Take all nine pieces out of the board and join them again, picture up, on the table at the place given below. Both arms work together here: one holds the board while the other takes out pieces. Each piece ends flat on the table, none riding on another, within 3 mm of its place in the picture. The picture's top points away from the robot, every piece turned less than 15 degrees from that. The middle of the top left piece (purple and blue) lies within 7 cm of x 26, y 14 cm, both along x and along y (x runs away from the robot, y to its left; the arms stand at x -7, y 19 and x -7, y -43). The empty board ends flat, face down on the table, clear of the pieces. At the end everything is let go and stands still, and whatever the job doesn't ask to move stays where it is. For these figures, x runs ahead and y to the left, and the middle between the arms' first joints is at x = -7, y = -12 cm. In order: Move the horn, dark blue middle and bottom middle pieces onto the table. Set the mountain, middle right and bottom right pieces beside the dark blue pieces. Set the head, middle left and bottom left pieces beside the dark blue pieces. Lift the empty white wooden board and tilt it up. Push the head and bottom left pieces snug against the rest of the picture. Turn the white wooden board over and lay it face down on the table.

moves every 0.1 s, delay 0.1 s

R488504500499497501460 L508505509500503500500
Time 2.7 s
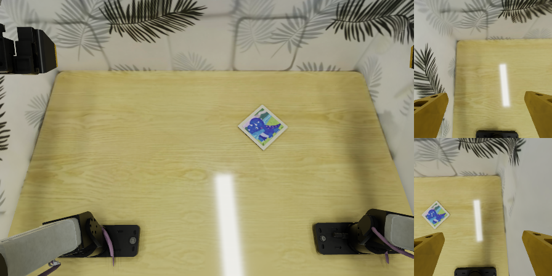C568 R602582320500588547600499500094 L423580317496587550600502505094

R477509499498493501460 L515510518500506500500
R466513497497490502460 L524516526499508500500
R461513495497489502460 L528519530499508499500
R461510494499490502460 L529519531499508500500
R472504496501494502475 L520513523500505500500
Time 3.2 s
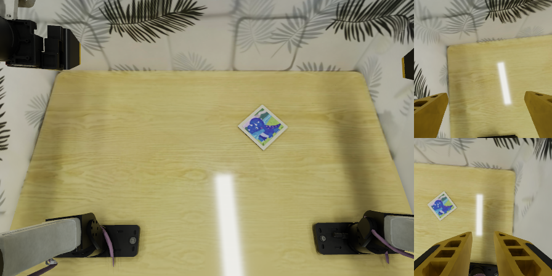C568 R591588319493591541599501513017 L431585324502588548600501494094

R474505494501494502492 L521512520501504500500
R472506492500493502500 L524514519501505500500
R464510489499490502500 L531518521500506500500
R473506491500493501500 L524515518500505500500
R474506490500494501500 L525516517500504500500
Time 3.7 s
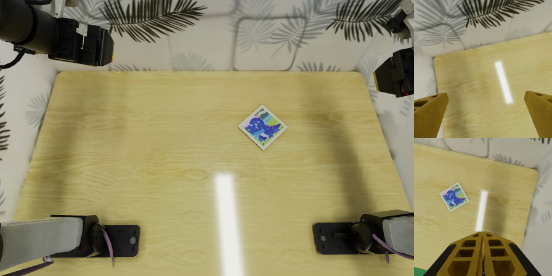C568 R579593315487593535596504527000 L442591332508588547599501483094

R473507487500493501500 L527515515500505500500
R467510483499491501500 L534518516500506500500
R476507487499494501500 L527516513500505500500
R478507486499494501500 L527517511500504500500
R477508483499493501500 L529517510500505500500
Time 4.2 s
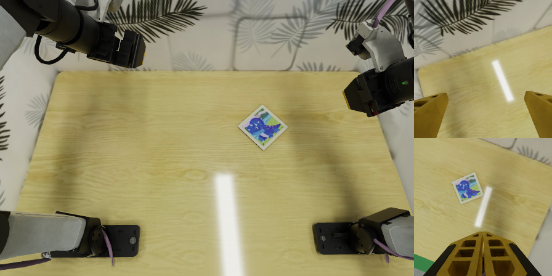C568 R567597309483594529592505539000 L454598337512588546597500474094

R471512477498490501500 L535519511500506500500
R478508482499493501500 L528517509499505500500
R481508481499494501500 L528518507499504500500
R480509479499493501500 L530518505500504500500
R476512472498490501500 L535521504500505500500
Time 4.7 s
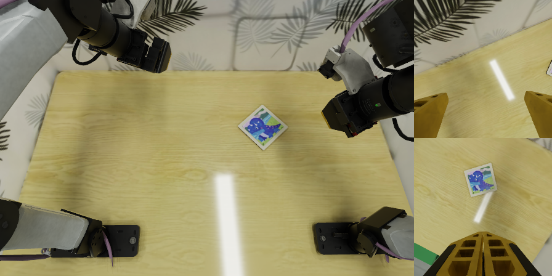C568 R558603301480595523586506551000 L466604340516588544594500465094

R482508480499493501500 L529517503499504500500
R484508479499493500500 L528518502500504500500
R484510476499492500500 L529518501500504501500
R481513468498490500500 L535522499500505501500
R487509476499493500500 L529518499499504501500
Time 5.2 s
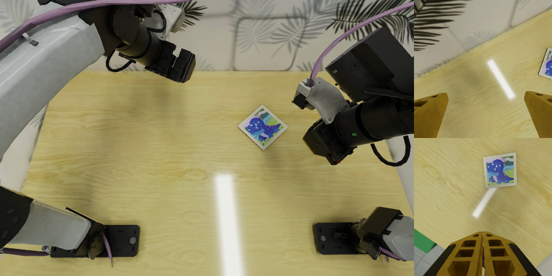C568 R550608291479597515577507563000 L480610340520588542590500457094

R489509476499493500500 L527520497499504500500
R490511474499492500500 L528519496500504500500
R489515466498489499500 L534522494500505501500
R492510475499493499500 L529519495500504501500
R494510475499493499500 L528520493500504501500
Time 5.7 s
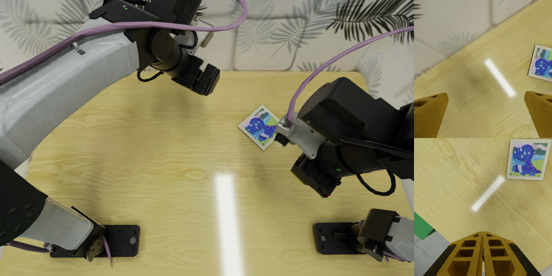C568 R545615278480598508567507574000 L493617337524589539586500449094

R496512473500492499500 L527520492500504501500
R497516465499489498500 L532523490500505501500
R499511475499493498500 L526520491499504501500
R500510477500493498500 L526521489499504501500
R502512475500492498500 L526520488500504500500
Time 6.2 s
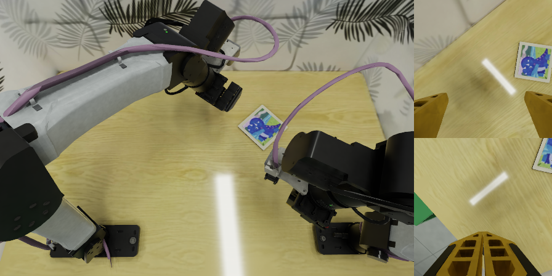C568 R544620267483599503555507583000 L505624333527589537581500441094

R504517467499489497500 L530523485500505501500
R504512476499493498500 L524520487500504501500
R506512478500493498500 L524521486500504501500
R508514476501492498500 L524522485500503501500
R511518470500489497500 L529524482500504501500
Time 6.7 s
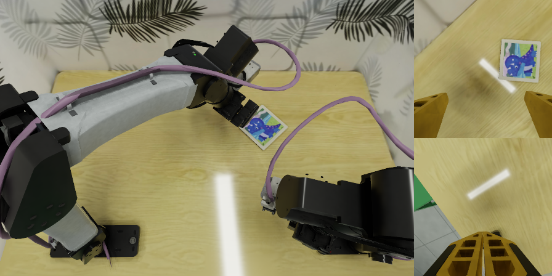C568 R545626256488599500542505590000 L516631327530589534576500435094

R509513479500493498500 L523521485499503501500
R506512488501497499500 L523521485500503501500
R504511493501499500500 L521520488500503501500
R504511493501498500500 L521521488500503501500
R503510495 L519521487500503501500
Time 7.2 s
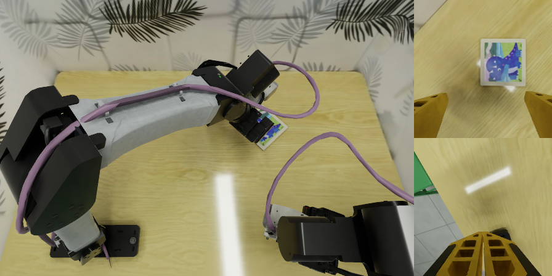C568 R549633248492600499532504595000 L526637320532589532571500430094

R502507496501499501500 L515517490
R501503498 L512513498
L509512503500499501500
L508512505
L510507506
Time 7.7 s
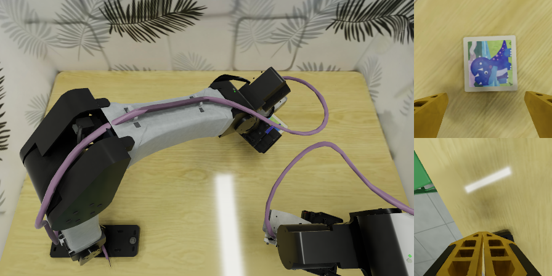C568 R549635247492600499531504595000 L531644317533590530569499427094

L511502507
L512501507
L511503506
R502501501 L509503505
R502501500 L506502503
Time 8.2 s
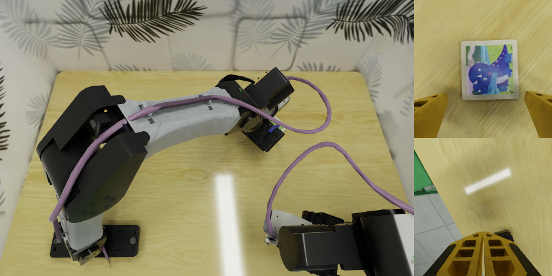C568 R549635247491600499531504595000 L534646319533590530569499428094

L505500502
L504499502
L504499502
L504499502
L503500502
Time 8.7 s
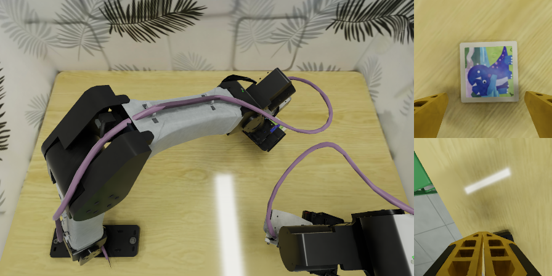C568 R549635247491600499531503595000 L535646319533589531569499428094

hold
L499502500
hold
hold
hold
L507500506500501501480
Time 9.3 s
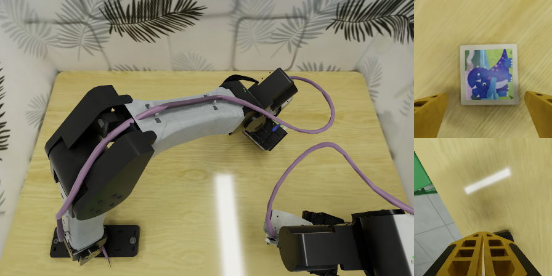C568 R549635247491600499531503595000 L536646319532589531569500428094

L516500512500501501480
L526501520500501501490
L529503523
L522504520
L520509520
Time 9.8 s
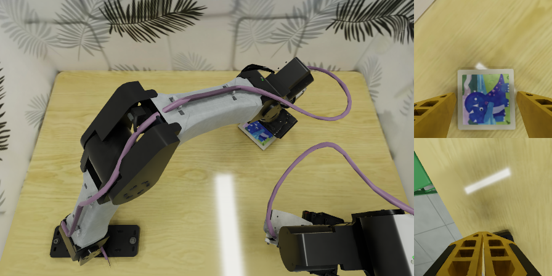C568 R549635247491600499531503595000 L546645327534588532569500428075

L520514520498500503500
L518514518498501503500
L509522512498501503500
L501526507498501503500
L497525504498501503500
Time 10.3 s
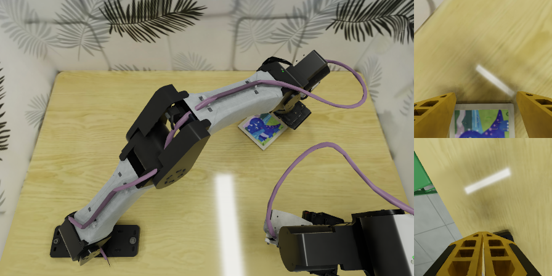C568 R549635247491600499531503595000 L556650333533589532569500428075

L497522504
L496513502
L494506500
L491504498
L488504495
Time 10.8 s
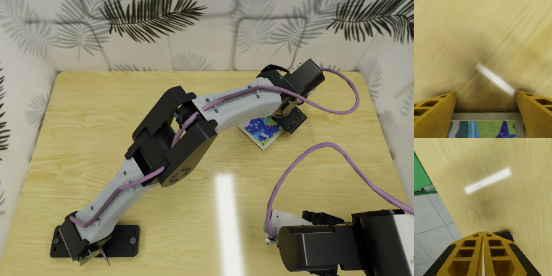C568 R549635247491600499531503595000 L556656333533589531569500428075

L485504491499504501500
L482504487499506502500
L475504480498507503500
L468504474497507504500
L464504471497506504500
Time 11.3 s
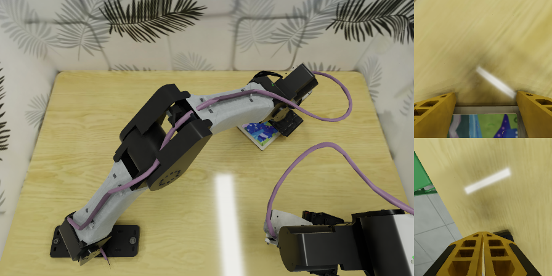C568 R549635247491600499531503595000 L553656331536587533567500426075

L464504471497505503500
L466504472497504503500
L467504472497504502500
L467504472497504502500
L466504472497503503500
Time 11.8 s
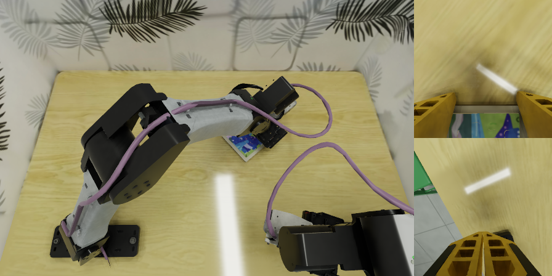C568 R549635247491600499531503595000 L541656323536588532566501425075

R495498504502502498500 L466504471497503503500
R491495509504505496500 L466504471497503503500
R481492516508510493500 L476498478498504501500
R472488523511514492500 L486491485499504500500
R467488528513516491500 L495481492501503498500
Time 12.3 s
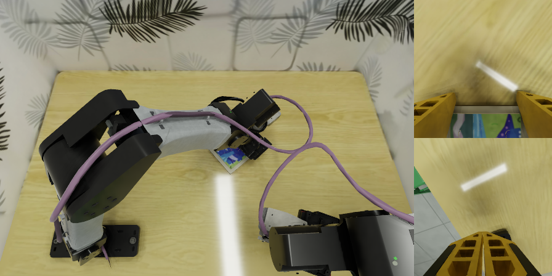C568 R547635248498600503534498594000 L531656315535588531566501424075

R468491532515517490500 L499471495503503495500
R471495533516517489500 L501458496505503492500
R472497534517516488500 L503450498506503490500
R472501536518516488500 L500460497502503496515
R472503538518516487500 L495474495498503502515
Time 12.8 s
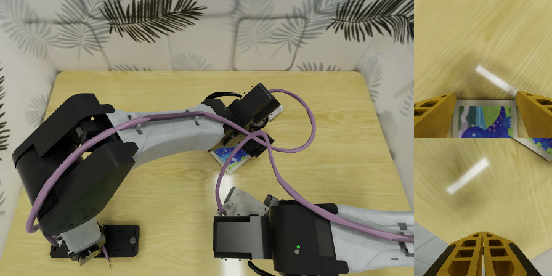C568 R532634258513597519549477584000 L532646315540585535565500424078

R474507539519515487500 L489484492492503510508
R476509540519514487500 L484487489489503514500
R486506531515510490500 L485492489489502513500
R488508531515509490500 L479501485487503515500
R487510532516509489500 L473507482484502518500
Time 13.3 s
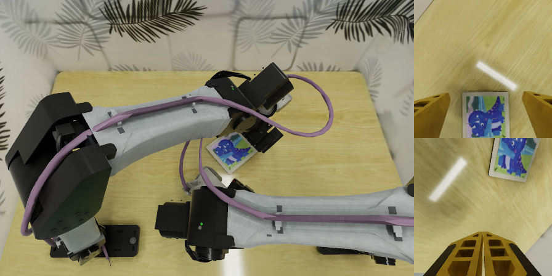C568 R520639269530590533557456569000 L531637315534589530565501424089

R487511529514508490500 L475506484486502516500
R491513528514507490500 L473502484485502517500
R495511527513506491500 L469501482484502519500
R497505522510505493500 L474502484486501515500
R501502516507504494500 L472505482485501516500
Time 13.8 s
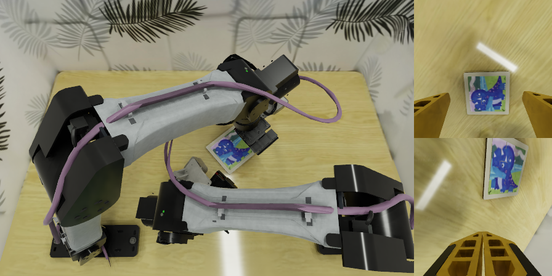C568 R514645277540581542558442557000 L526637312517597517564503423089

R505498510505502495500 L471506481484501516500
R504497508504501496500 L474506483485501515500
R504498507503501496500 L478508486488501511500
R504498507503501496500 L482510487491501507500
R503499506502501496500 L486510490493501504500
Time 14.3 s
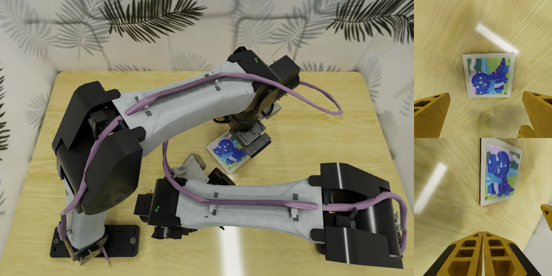C568 R514645279542579545558439554000 L520638308502600506563503423089

R503500504501501497500 L489512492494501503500
R502500502 L489514492494501503500
L491514493495501503500
L491514494495501503500
L492512495495500502500
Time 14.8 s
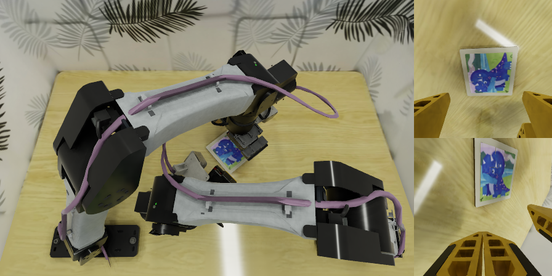C568 R515645280545577545556436553000 L519641307500600504563503423089

L492509495495500502500
L492507495495500502500
L492506495496500502500
L492506495496500502500
L492505495496501502500
L493505495496501501500
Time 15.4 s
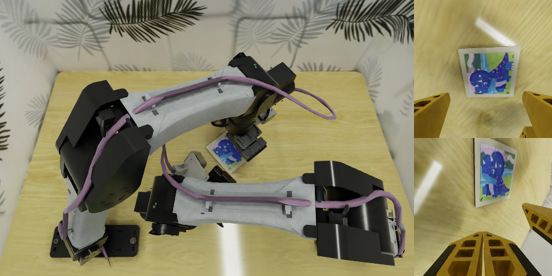C568 R515645280545577545556436553000 L518642307499600503563503423089

L495503496497501501500
L497501496
L499499498
L499499498
hold
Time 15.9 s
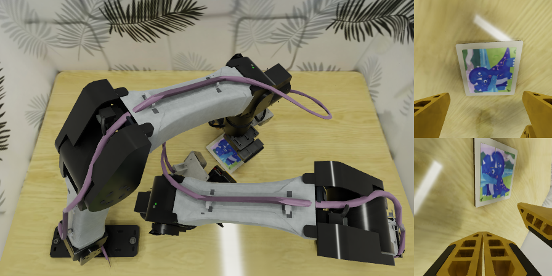C568 R515645281545577545556436553000 L517644306498600500563501422089

hold
hold
R501509509500499501500 L502510499500499499500
R502515517 L504519499
R503516517 L504519500
R503517517 L507519502501498498500
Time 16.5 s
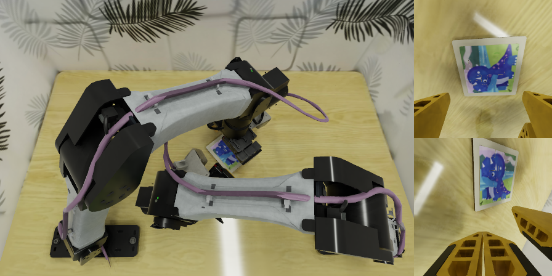C568 R515646283545578544558437552000 L516646305497600499563501422089

R502516514501496500500 L508518503502498497500
R502516513501496500500 L508517502502498497500
R503515512501496499500 L508516502501498497500
R502512511501497500500 L508512503501497497500
R501512507501497499500 L507508503501498497500
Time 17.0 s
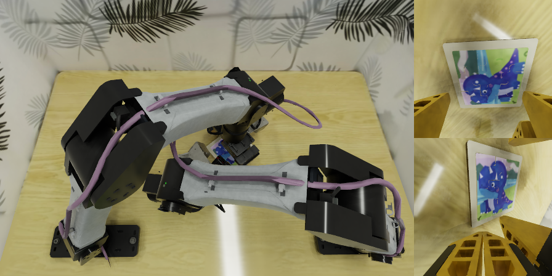C568 R516651288544578544558438552000 L516652305498600499563500422089

R501512504501497499500 L506505502501498498500
R501512502501497499500 L505503501
R502512501501497499500 L505503501
R501512501 L504503501
R501510501 L504503501
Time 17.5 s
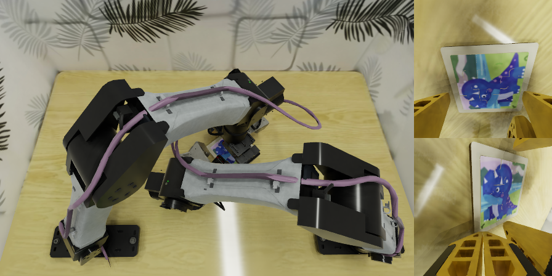C568 R516654289543578545558438552000 L517653305499600499564500423089

R501508501 L503502501
R502506501 L502501501
R502504501
R503504501
R502503500
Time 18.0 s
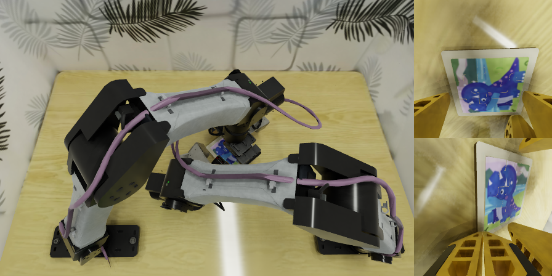C568 R516655290543578546558437552000 L517654306500600499565500424089

R501502500
R500502499
R500502499
R500502499
R500502498
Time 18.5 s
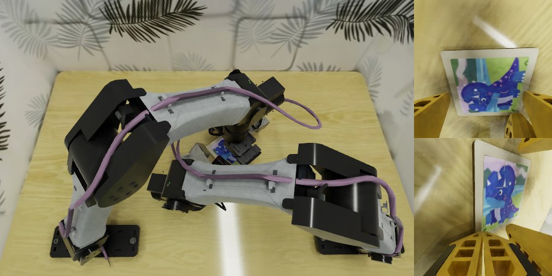C568 R517656290544577547556436553000 L517654306500600499565500424089

R499502498
R499502498
R499502499
R499502499
R499502498
R499502498 L502502499
R499502498 L504504497501501500500
R499502499 L504504498
L503506499
L501508501
L499508502
L500506502
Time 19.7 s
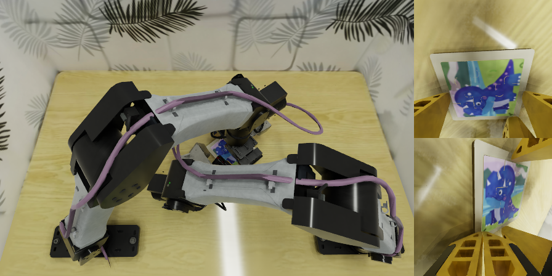C568 R517656290544576547556436553000 L519656304500600500564500423089

L500504502
L500504502
L500504502
L500504502
L500504502
L500504502
L499504502
L499503501
L498503501
L499503500
L498503500
L499503500
L498503500500500501492
L499503500500500501492
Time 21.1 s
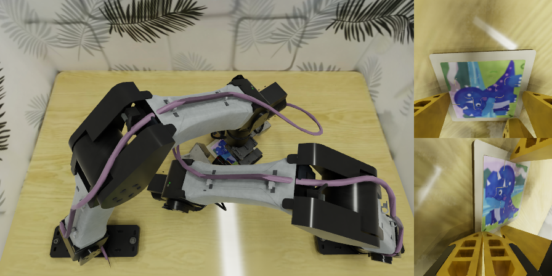C568 R517656290544576547556436553000 L519656305500600500564500423088

L498503500500500501495
L498504500
L498503500
L498503500
L498503499
L498503499
L498503499
L498503499
L498503500
L498503499
L498503499
L498503499
L498503499
L498503499
L498503499
L498503499
L498503499
L499499501500500500500
L499494503500500499500
L500490504501500497500
L502486504502500496500
L503486504503500496500
L503486504502500497500
L503486504502500497500
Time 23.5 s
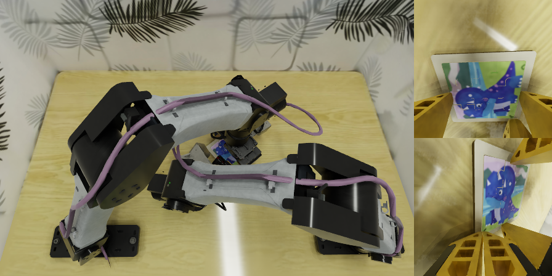C568 R517656290544577547556436553000 L519656305500600501564500423082

L503486504502500497500
L503486504502500497500
L503486504502500497500
L503486504502500497500
L503487504502500497500
L503487503502500497500
L502489503502500497500
L502492502
L501497501
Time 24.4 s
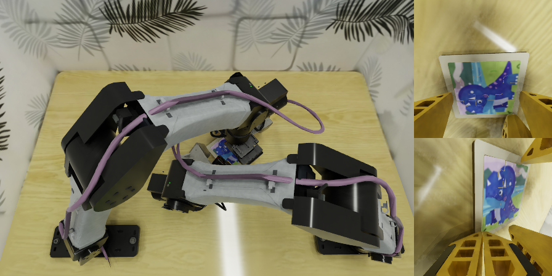C568 R517656290544577547556436553000 L520653306503600503564500423082

hold
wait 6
L498503499498501503508
L496504499497501505508
L495507498497501505505
L493515496497501505500
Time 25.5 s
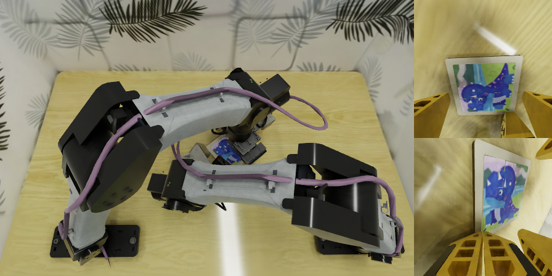C568 R517656290544577547556436553000 L521650307505600504564500423089

L491518495496501506500
L491517495496500506500
L491516495497500505500
L492514495497500505500
L492514495497500505500
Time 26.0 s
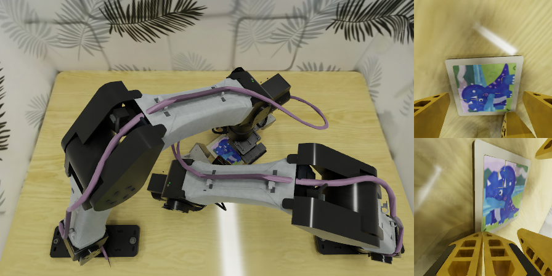C568 R517656290544577547556436553000 L521651307504600503563500422090

L492514495497500504500
L493513496497500504500
L494509496498500503500
L496505498
L497502498
hold
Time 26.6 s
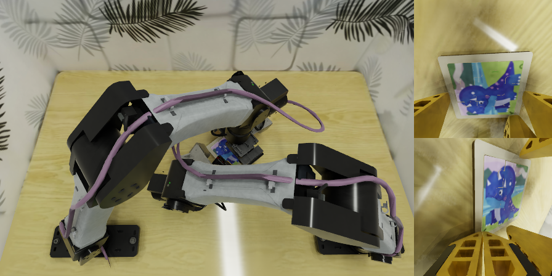C568 R517656290544577547556436553000 L519654306500600501563500422090

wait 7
L501499501
L501498501
L501500500
L501502500
L501505500
L502507500
L502507501
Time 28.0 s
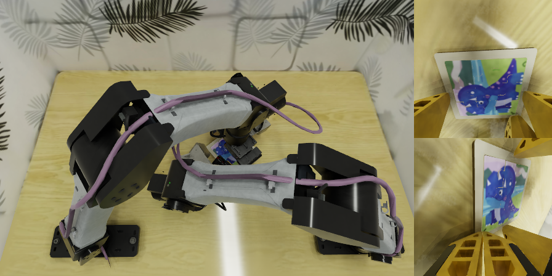C568 R517656290544577547556436553000 L518655305499600500563501422090

L502505501
L502504501
L502503501
L502503501
L502504501
L502503500
L502503500
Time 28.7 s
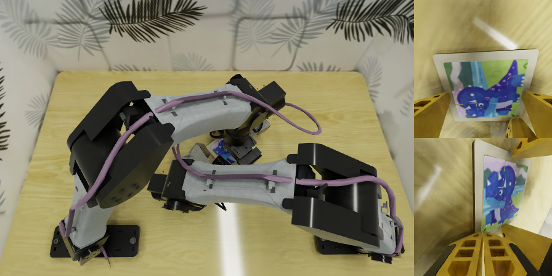C568 R517656290544577547556436553000 L518656305500600501563500422090

L501503500
L501503500
L501503500
L501503500
L501503500
L501503500
L500503499
L500502499
L500502499
L499502499
L499502499499500501492
L500502500499500501492
L500502499499500501495
L500502499
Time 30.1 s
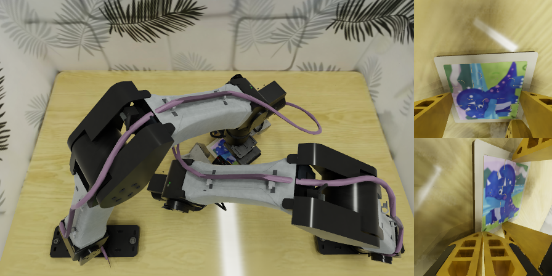C568 R517656290544577547556436553000 L519656306500600501563501422083

L500502499
L499502500
L500502500
L500502499
L500502499
L500502499
L499502500
L500502500
L500502499
L500502499
L500502499
L499502500
L499502500
L500502499
L500502499
L501498500500500500500
L502493501501500499500
L502489502502500497500
L503484502503500496500
L503485502503500497500
L503485502502500497500
L503485502502500497500
L503485502502500496500
L503485502502500497500
L503485502503500497500
L503485502503500497500
L503486502502500497500
L502487502502500497500
L502490501
L501494500
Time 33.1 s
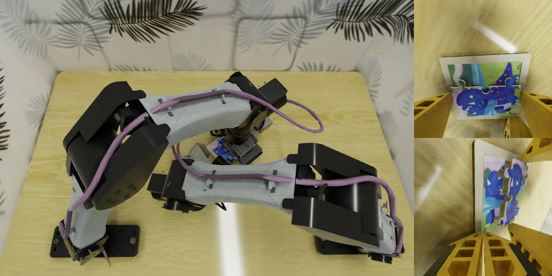C568 R517656290544577547556436553000 L520653306503600503563500422082

hold
L498502499
L498502499
L498502499
L498502499
L498502499
L499502499
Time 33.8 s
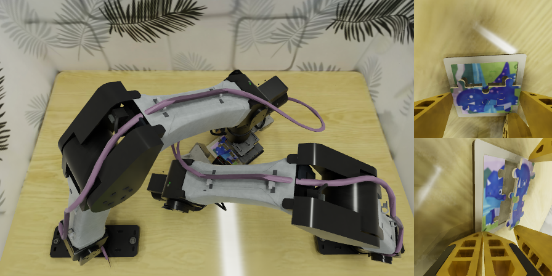C568 R517656290544577547556436553000 L520652306504600504563500422082

L499502499
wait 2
L496496509
L492490519
L488488532
L485489541
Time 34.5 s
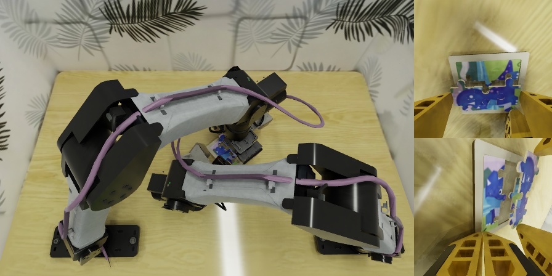C568 R517656290544577547556436553000 L518650309504600503563500423082

L482495541
L477503536498503502500
L474505532497506503500
L473505530497507503500
L469504524498511502500
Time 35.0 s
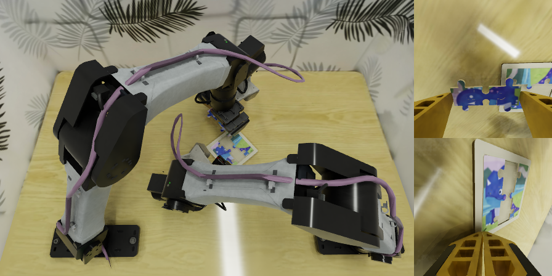C568 R517656290544577547556436553000 L510646325504600505564501423082

L464504517499515502500
L462505510498517502500
L460502503499520501500
L460495500501522499500
L469490499503520498500
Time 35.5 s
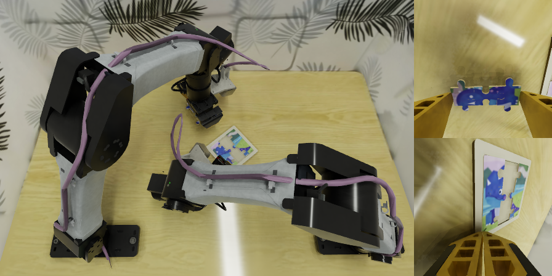C568 R517656290544577547556436553000 L494650330499600499552500415082

L471490498504521497500
L470495495503522498500
L473498494502519499500
L471500493502520499500
L469501492503521498500
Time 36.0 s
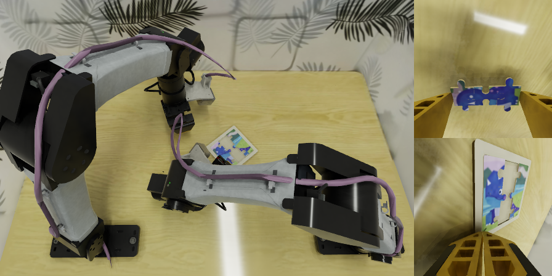C568 R517656290544577547556436553000 L480649327499600499532499405082

L472501491503519499500
L472502493503518499500
L475503496503517498500
L475506495503515499500
L478505496503513499500
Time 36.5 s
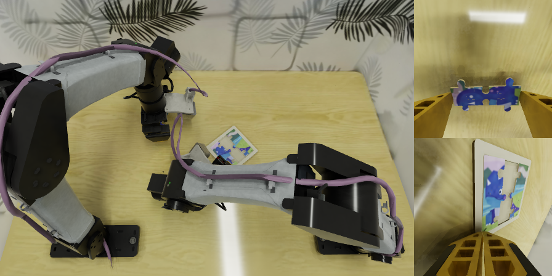C568 R517656290544577547556436553000 L468651322499600498513498401082

L486502499503511499500
L489502503503508499500
L490503505503505499500
L490504504503503499500
L491504503502502499500
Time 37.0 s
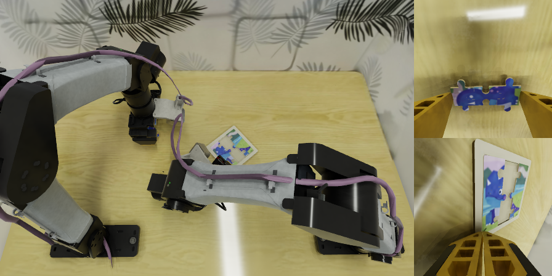C568 R517656290544577547556436553000 L462653321499600499504499400082

L492504503502502499500
L492504504
L492505503
L494503502
L496503501
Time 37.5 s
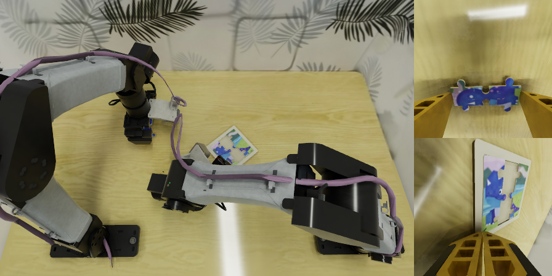C568 R517656290544577547556436553000 L459655322500600500503500400082

L498502500
L498502500
L498501500
L498501499
hold
